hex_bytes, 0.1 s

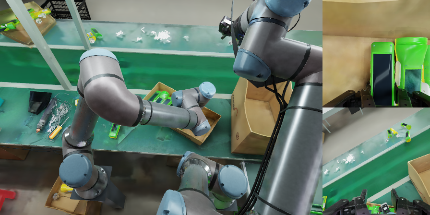R 251 384 558, 4 76 65, 84 33 -43, 49. L 160 911 557, -17 98 12, -80 -21 56, 40. Camera 936, 1 82 57, 100 -1 0

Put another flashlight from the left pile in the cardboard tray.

8008008008008008007097FF7F77DF8008008005F6
